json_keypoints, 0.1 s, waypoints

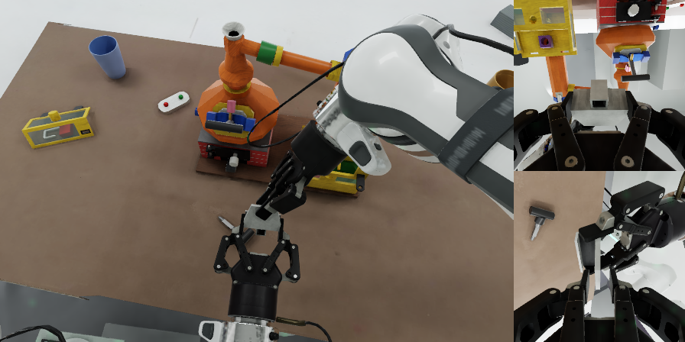R 339 25 245, -50 49 -71, -84 -9 53, 27. L 328 25 202, 100 8 -4, -7 100 5, 65. Camera 140 4 763, 45 8 -89, 19 -98 1
{"right": {"points": [399.1, -34.7, 330.2, 358.7, 26.7, 232.5, 319.0, 22.6, 257.7]}, "left": {"points": [208.8, 16.1, 206.5, 325.2, 67.6, 203.8, 331.5, -16.9, 199.6]}}

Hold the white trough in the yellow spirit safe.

{"right": {"points": [399.3, -35.1, 330.8, 359.3, 26.2, 232.7, 319.0, 22.0, 258.3]}, "left": {"points": [208.8, 16.2, 207.6, 326.6, 47.6, 202.6, 329.9, 2.9, 200.4]}}
